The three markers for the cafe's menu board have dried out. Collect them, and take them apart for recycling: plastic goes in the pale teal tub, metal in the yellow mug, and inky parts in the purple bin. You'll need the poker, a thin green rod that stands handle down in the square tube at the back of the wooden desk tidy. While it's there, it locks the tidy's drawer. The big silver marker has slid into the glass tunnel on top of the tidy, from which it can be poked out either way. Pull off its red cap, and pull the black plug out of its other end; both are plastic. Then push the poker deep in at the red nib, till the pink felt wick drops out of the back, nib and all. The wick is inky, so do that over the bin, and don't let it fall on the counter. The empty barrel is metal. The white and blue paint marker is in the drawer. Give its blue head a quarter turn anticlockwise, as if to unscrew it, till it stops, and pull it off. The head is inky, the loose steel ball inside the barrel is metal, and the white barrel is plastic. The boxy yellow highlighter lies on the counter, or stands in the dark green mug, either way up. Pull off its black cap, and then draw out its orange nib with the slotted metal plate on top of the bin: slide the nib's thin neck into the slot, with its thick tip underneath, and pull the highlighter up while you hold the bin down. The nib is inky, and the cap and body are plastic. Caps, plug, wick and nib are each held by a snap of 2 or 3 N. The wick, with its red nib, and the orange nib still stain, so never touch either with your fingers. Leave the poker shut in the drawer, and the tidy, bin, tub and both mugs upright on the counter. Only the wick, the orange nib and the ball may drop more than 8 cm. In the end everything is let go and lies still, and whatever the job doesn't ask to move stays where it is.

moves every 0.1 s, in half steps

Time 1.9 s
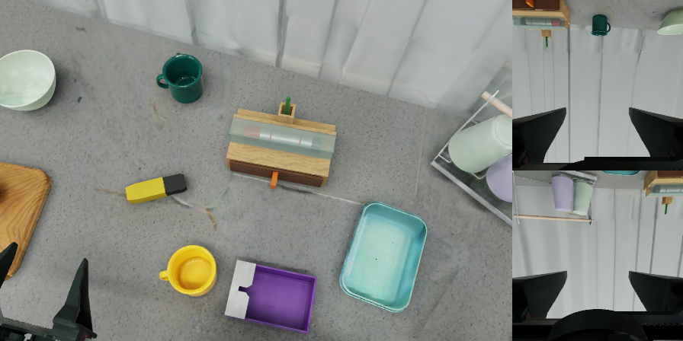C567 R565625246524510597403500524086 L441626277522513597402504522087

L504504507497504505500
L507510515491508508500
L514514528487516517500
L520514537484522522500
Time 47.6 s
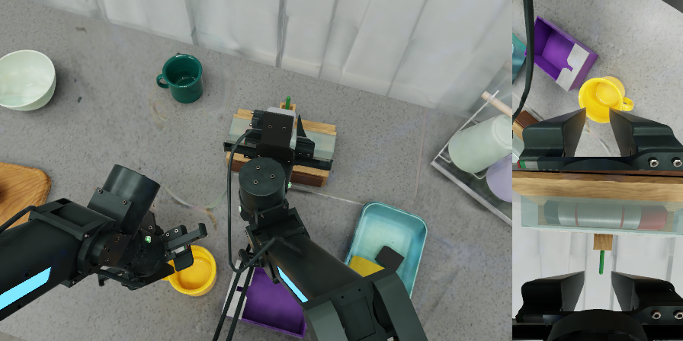C567 R515660342525519595403506525036 L472670279535594501410533470031

R494500509509508504500
R492500510509508506500
R493502507507506505500
R499502504505504503500
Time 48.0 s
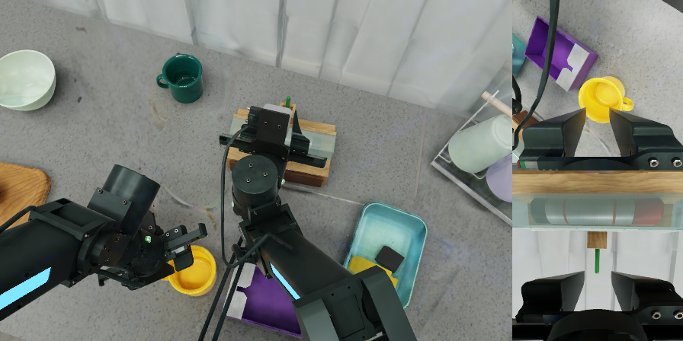C567 R513660344528515595404503528036 L472670279535594501410533470031

hold
hold
hold
hold
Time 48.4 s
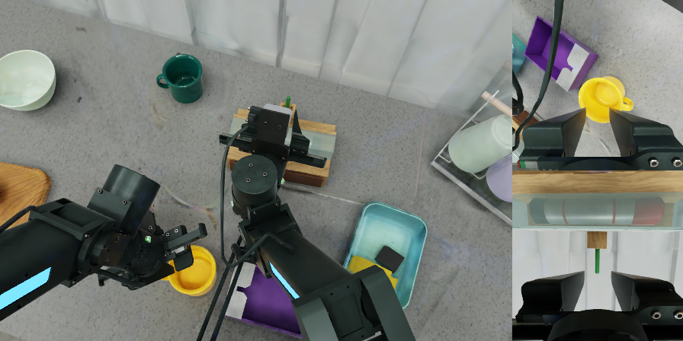C567 R514660344528515595404502528036 L472670279535594501410533470031

hold
hold
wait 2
R502502510
R506504519
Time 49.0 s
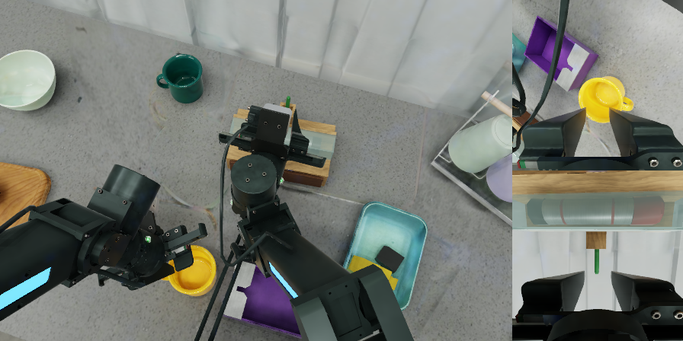C567 R513660346529514595404501529036 L472670279535594501410533470031

R512508530
R516512538
R512510528
R505510515
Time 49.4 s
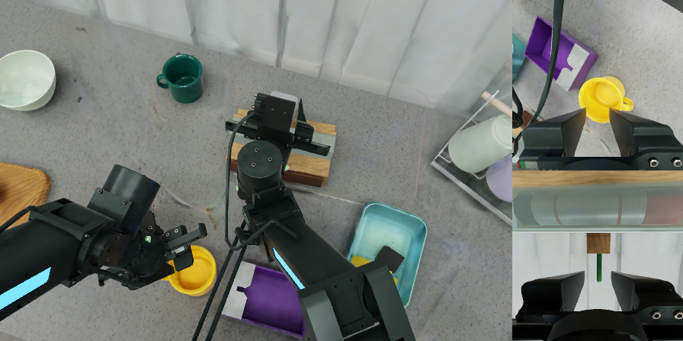C567 R516661351530514594405501530036 L472670279535594501410533470031

R499506504498498498464
R498506502498498500464
R500504502498498500478
R500504502498498498494
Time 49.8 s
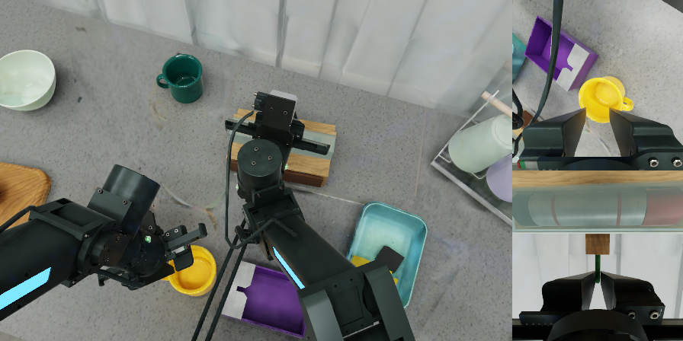C567 R516661351530514594405501530006 L472670279535594501410533470031

R500504500498498498494
R500504500498498498494
R500504500
hold
R500504500
R500504500
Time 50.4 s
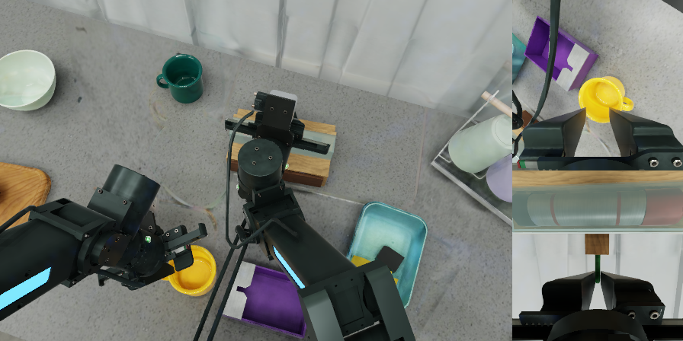C567 R516661351529514595404501529006 L472670279535594501410533470031

R502494500
R502482500
R502458498
R502434500
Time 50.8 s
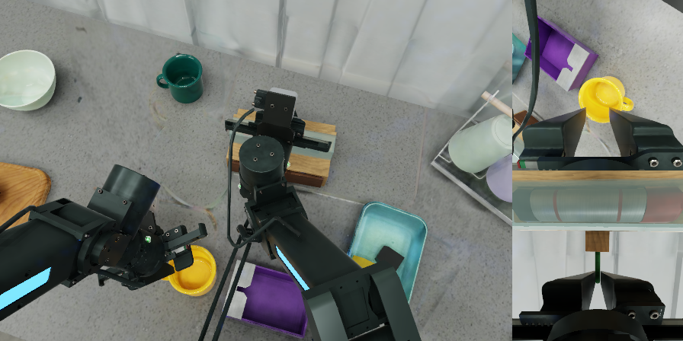C567 R515659351527517595404502527007 L472670279535594501410533470031

R502410500504504501494
R504404499506504501494
R502432498504504501494
R502434498
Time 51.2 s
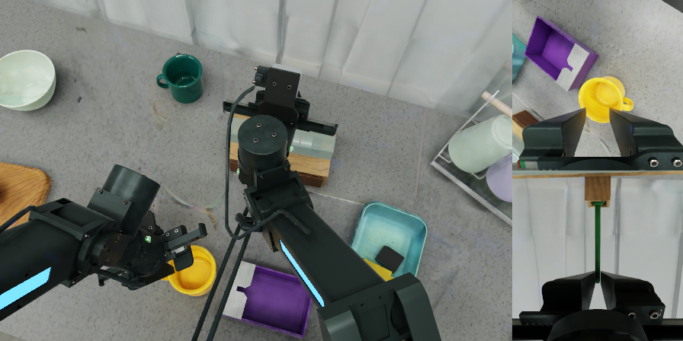C567 R516645351527516595404502528007 L472670279535594501410533470031

R502426498
R502424500504504501494
R514430487506506507494
R521440475502508512494
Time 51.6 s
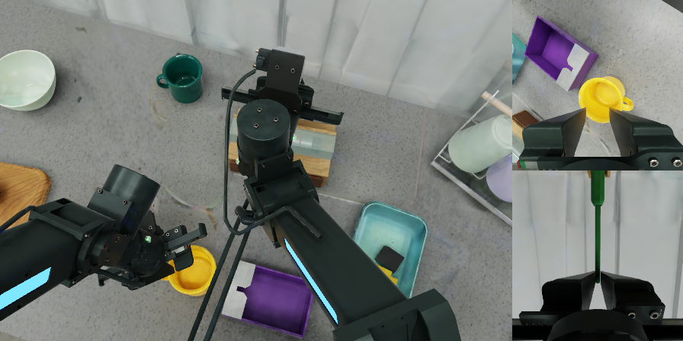C567 R516635350527518595404500528007 L472670279535594501410533470031

R541460459499514523494
R557478449498518529494
R547494460499516527494
R548502464500516529494
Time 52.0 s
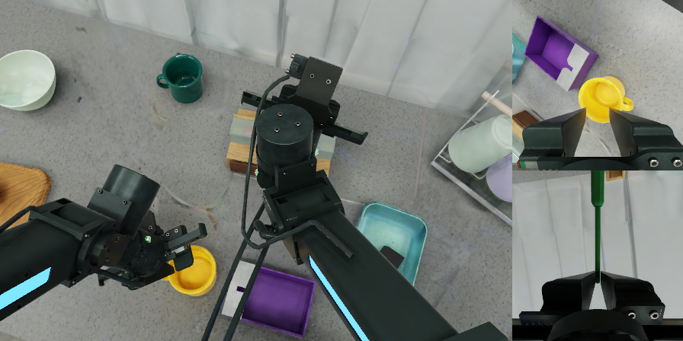C567 R524634342532526591407488535007 L472670279535594501410533470031

R551504459501516533494
R546498468502514528494
R550500473502514530494
R553506469499516535494
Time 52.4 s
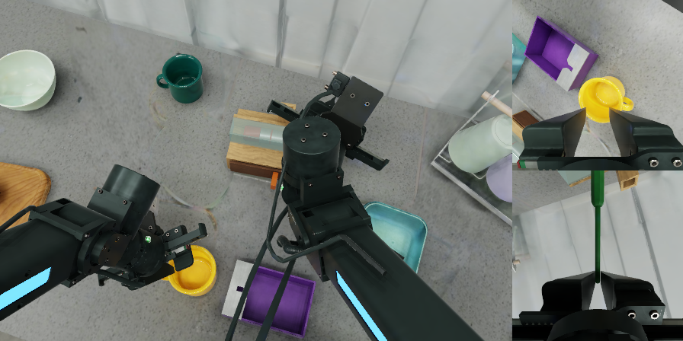C567 R533637335534535587414474544007 L472670279535594501410533470031

R546502476500514529494
R549504480502514530494 L505502505503502504500
R551512479501514535494 L511504512505504505500
R544508485502512528494 L511504512505502505500
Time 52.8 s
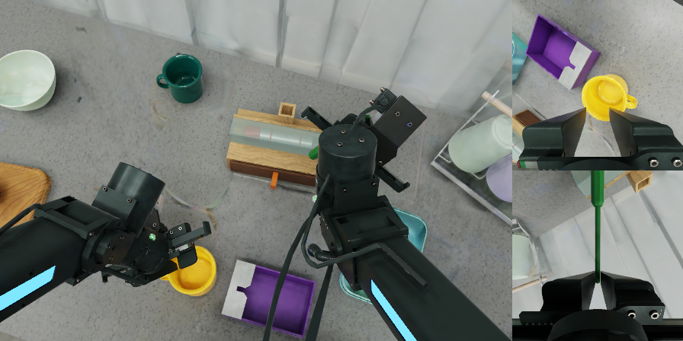C567 R543642330534544583424461552007 L473670280534594502410533472031

R547510488500514529494 L524510528512506508500
R547514490501514533494 L540512545519512514500
R539510492501512526494 L535510540518510510500
R542510495501514524494 L533508540519512512500
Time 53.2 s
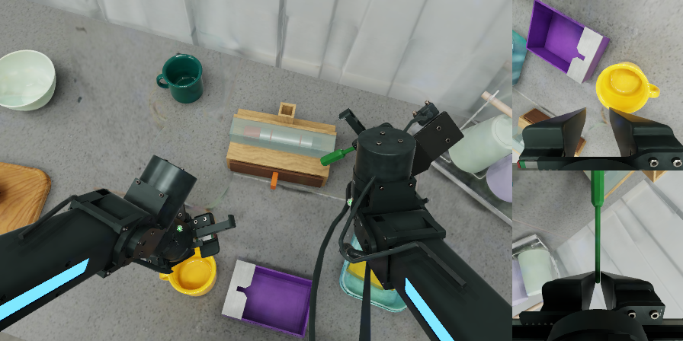C567 R552647327532552579436451559007 L480671287529595510407530481031

R538514496500514529494 L536510548522514516500
R540512498499512527494 L540508545522514516500
R541516502499514527494 L540508547522514516500
R540520504500514529494 L541510553524514518500
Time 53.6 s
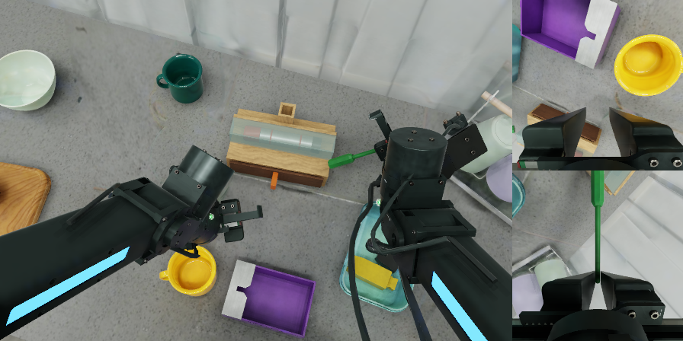C567 R559652325528560574450443565007 L488672296522595520403524493031

R534520505501512526494 L538510547522514516500
R534522505499512527494 L538514547522514516500
R533524510500514529494 L541518553524516518500
R530522508499512525494 L538518545522514516500
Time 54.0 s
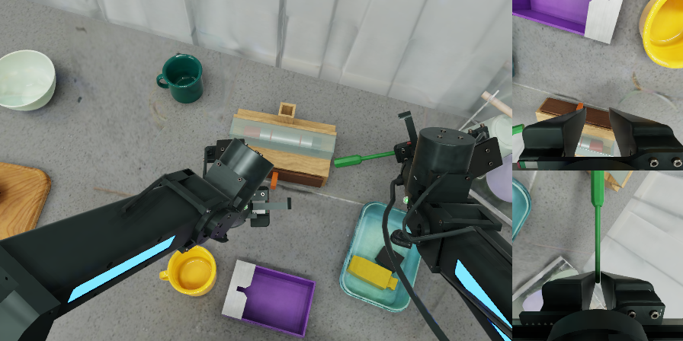C567 R565659325522568570466438571007 L496674305516593532401515505031

R526526509499514525494 L538524545522514516500
R523526512499512527494 L539530551524514516500
R523524512499512527494 L541534549524514516500
R523534512498514529494 L538534545521514514500
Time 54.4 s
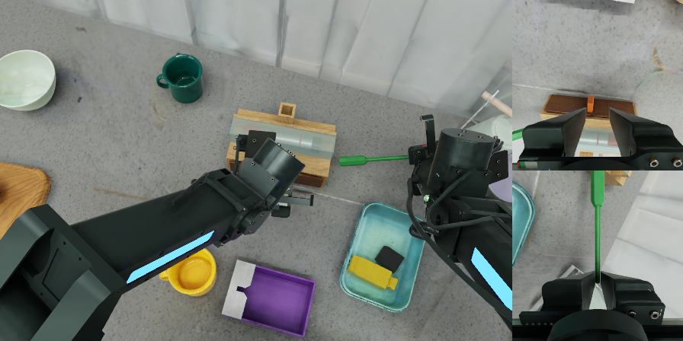C567 R570666326515573566482436575007 L504679314512590543401505516031

R522540516498516531494 L533532542519512514500
R513528512499512523494 L520526529512508510500
R508524511498512521494 L509516513507504507500
R505518515500510520494 L501508506
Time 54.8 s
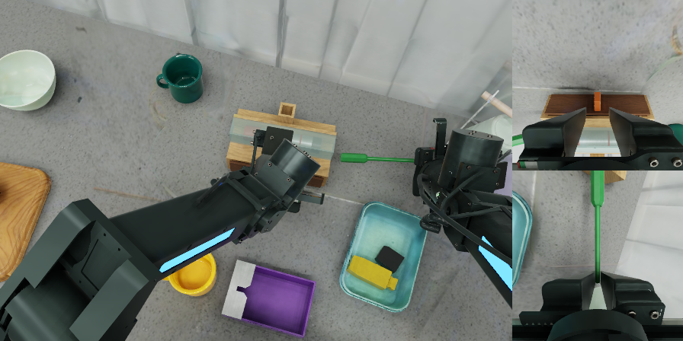C567 R572673327507577563498437578007 L507682318510587548402500520031

R507524515500510520494 L501508504
R506520511499510516494 L500510502
R504506511502506508494 L500510500
R502502512503504505494 L500506500
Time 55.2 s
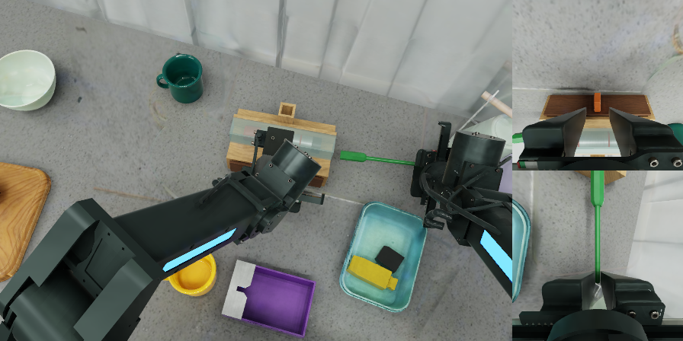C567 R572677327502579561508439579007 L508683318509587549402499521031

R504504511503506505494
R504508511502506508494
R504508511502506508494
R504506511502506508494
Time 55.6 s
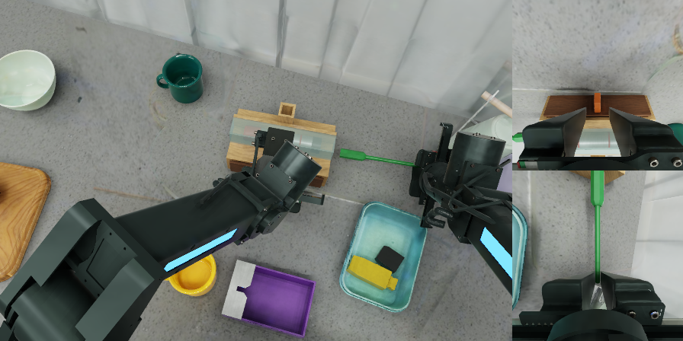C567 R572680328499580560514441579007 L508683318509587549402499521031

R502502510501504504494
R502498510
R504494509
R504494509
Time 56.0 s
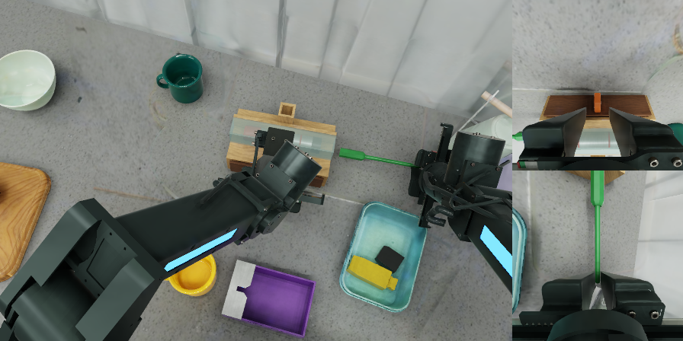C567 R572681328497580559515442580007 L508683319509587549402499521031

R504494509
R504494509
R504494507
R503496505
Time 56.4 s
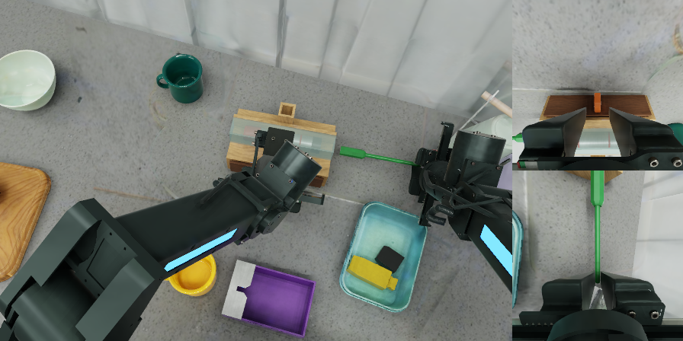C567 R572680329498580560515441579007 L508683319509587549402499521031

R503498504
hold
hold
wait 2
R496498501501498504494 L501508504
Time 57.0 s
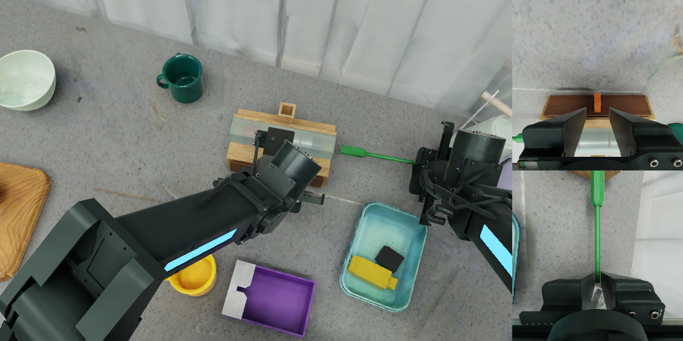C567 R573680329499580560515440579007 L508683319509587549402499521031

R492498502502496508494 L502516508
R478498504502496510494 L503530516
R469500506502496510494 L502536522
R453498510501496506494 L502530518
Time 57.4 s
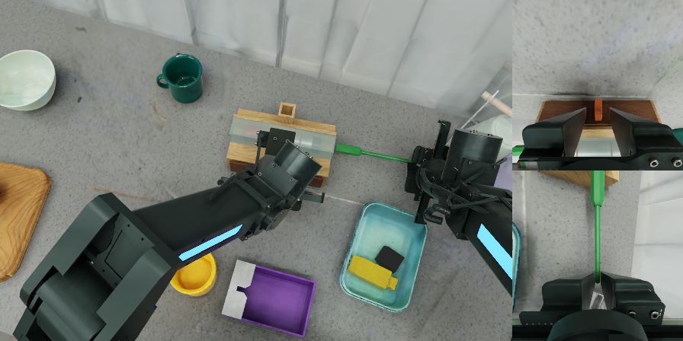C567 R569680330495579561516440579007 L508689321508587549402498520031

R443498512 L500518512
R439498512 L503506505500500498469
R443500512 L503502504500500498469
R441500512 L502502500500500498482
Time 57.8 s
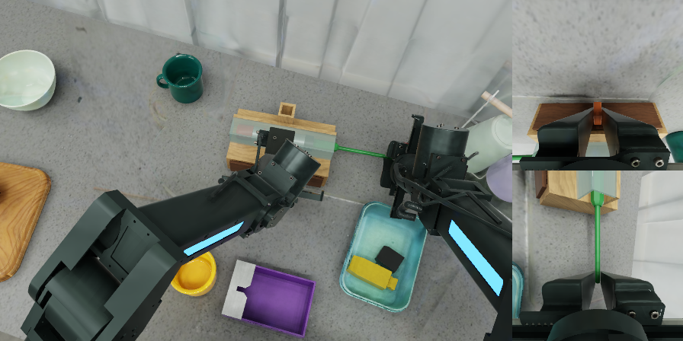C567 R559680332494579561516440578007 L508690323509587549402498520010

R433500512 L500502500500500500491
R429500513 L498502492500500500491
R429502511 L497502486500500500491
R442502508 L494502471
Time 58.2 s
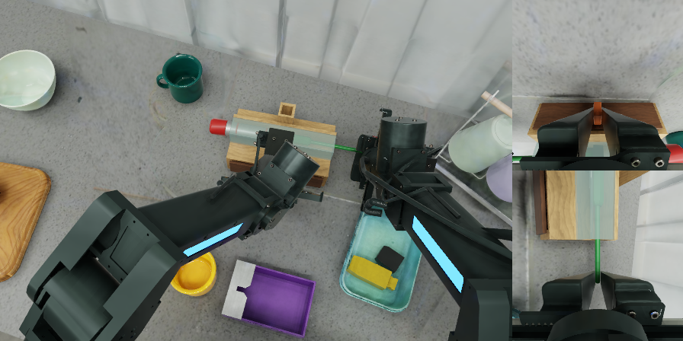C567 R546679335494578562516439578007 L508690322509586550402499520010

R452502506 L491502457
R476502501 L489502447
R491504498 L488502443
R525504491 L488502439
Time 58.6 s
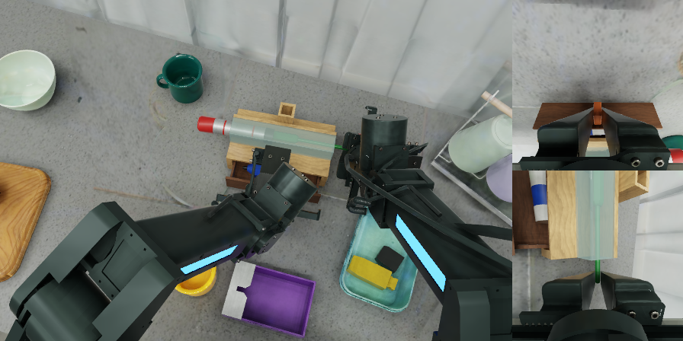C567 R542680336493578562516440578007 L507690313509586550402499520010

R550504486 L488504439
R572502481 L490502451
R581492485 L492502461
R575490489 L493502467
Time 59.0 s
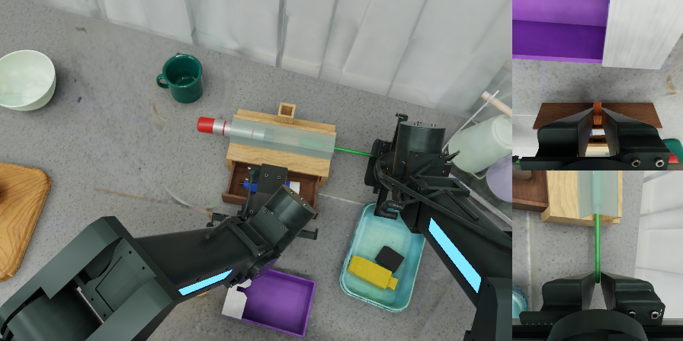C567 R556681333495579561518441579007 L505690306509586551402499520010

R569492486 L492502473
R568494482 L494502479
R570494484 L494502483
R563488471500502502494 L495502487
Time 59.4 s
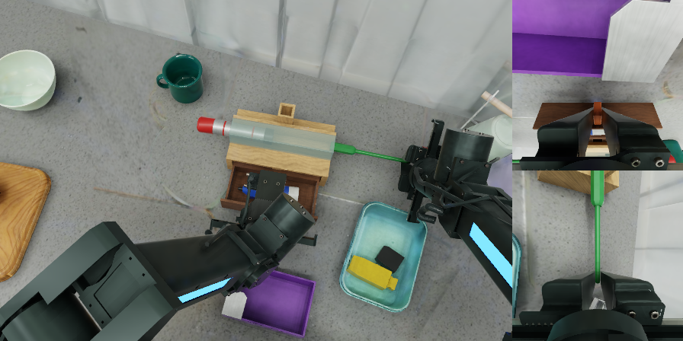C567 R569681329495579561518441579007 L505690304509586551402499520010

R556482456497508505494 L496502489
R537482464499508504494 L496500489
R524478456497516507494 L496502489496502501519
R512478438494524509494 L496502489496502501519
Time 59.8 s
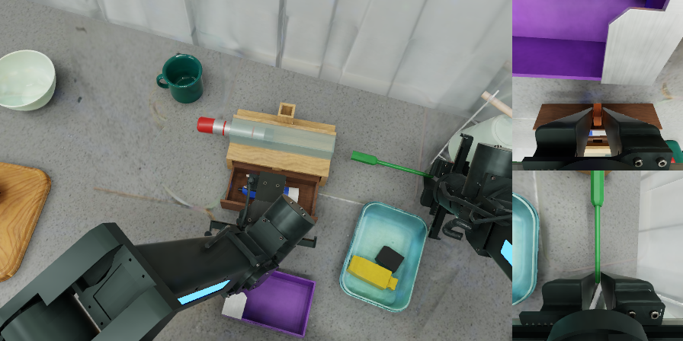C567 R576678321497581559526444578007 L504691303509586550402498520019

R511476445494524509494 L499500494496502501515
R517476445494530509494 L502490502500500500516
R519482433490534512494 L504484501502500498515
R514486448492526510494 L502486502502500498509
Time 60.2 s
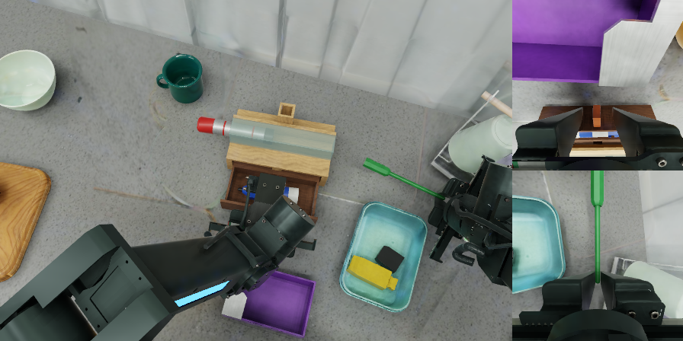C567 R578674310502583555543449575007 L504690302509587549402498521041

R513490446492528510494 L493466493
R513492434490534512494 L481444488500502498500
R516494429488538513494 L460446494500506492500
R516496438490538510494 L439464502500510488500
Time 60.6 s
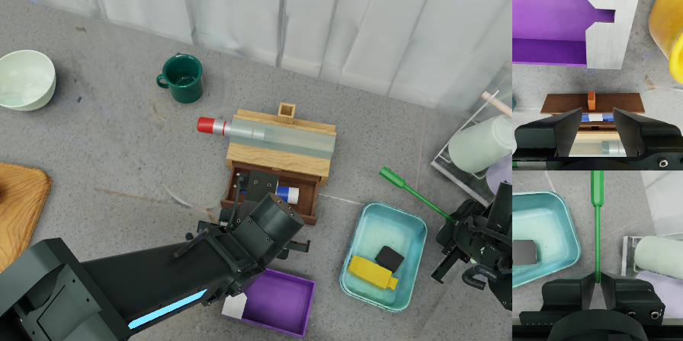C567 R581673299508586550560456567007 L499682300512587548403501523042

R512500449492530510494 L438482507500510488500
R509504453492528510494 L444486514501512485500
R509504453492528510494 L444488514501514484500
R510506451490528510494 L434490516501514484500
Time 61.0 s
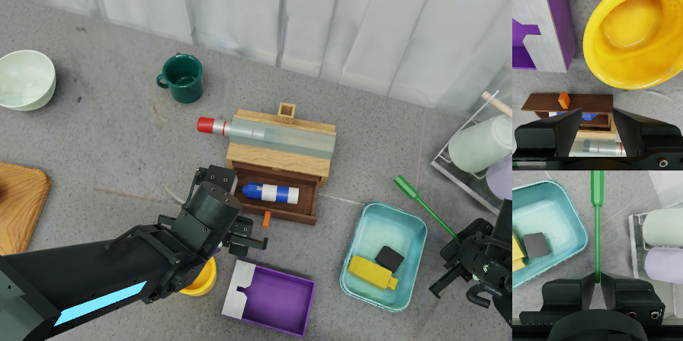C567 R582674292511589544573463557007 L485680301521587545404509528042

R513510444488534511494 L442490516503514483500
R513514436486540513494 L456490513503514485500
R512518430487542515494 L480490510502510491500
R514520430487544515494 L497492507503506495500
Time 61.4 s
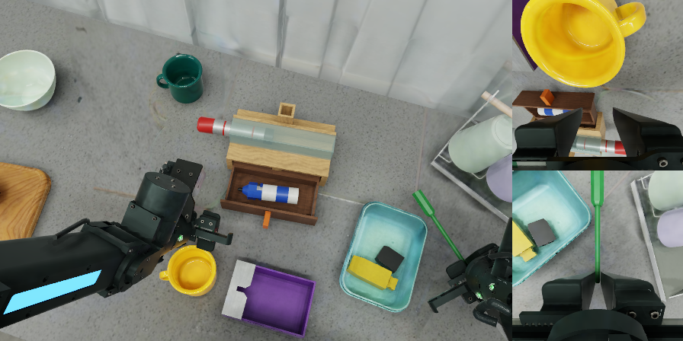C567 R585677281514593535587472540007 L477680303529585544407514533042

R514524430487544515494 L507494503
R512526430486544513494 L505494505
R512526428487544515494 L505494503
R512528428487544515494 L505494503
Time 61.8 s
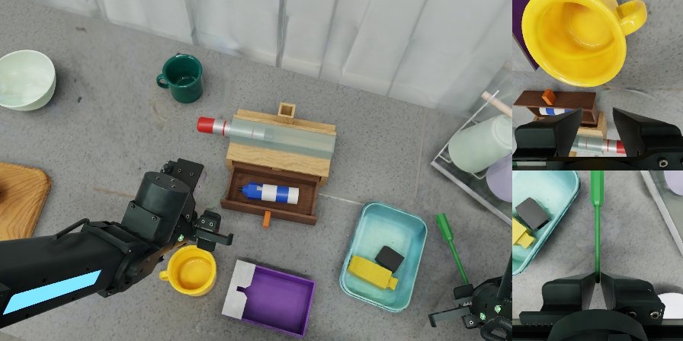C567 R587682270514596525597481517007 L477679303530585544407515534042

R509528433486538513494 L503496504
R506526442488532511494
R501524453490524510494
R499526465493516507494
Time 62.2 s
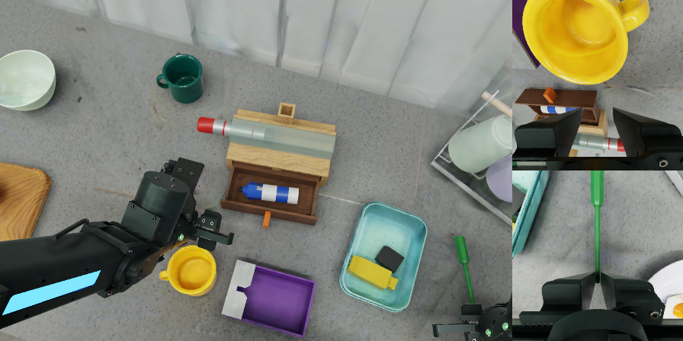C567 R590686261513598517599487500007 L478679303530584544407515534042

R497526476495510505494
R496522482497506505494
R497518486497506505494
R497516486497504505494
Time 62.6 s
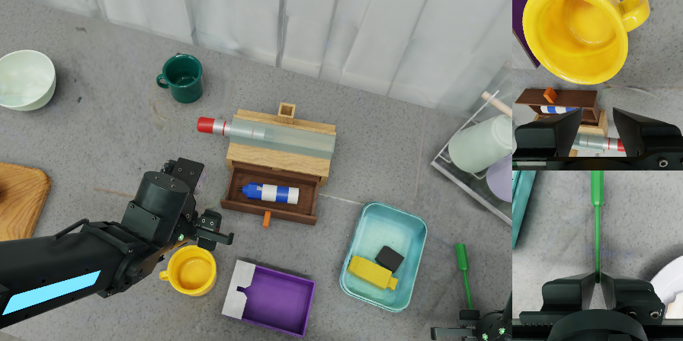C567 R590690259512598515599488497007 L478679303530584544407515534042

R495516487
R494516491
R492516491
R492510491
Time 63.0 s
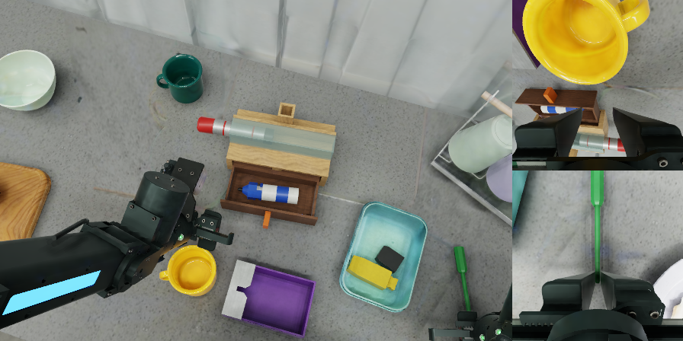C567 R590693259512598515599488496007 L478679303530584544407515534042

R492504491
R492502491
R492502489
R494502491
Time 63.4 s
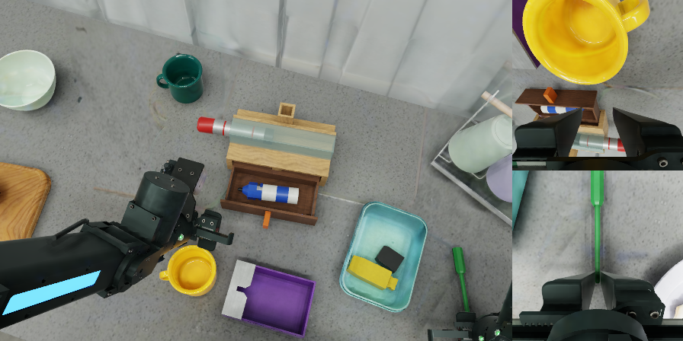C567 R590693259512598515599489496007 L478679303530584544407515534042

R497500496
hold
hold
hold
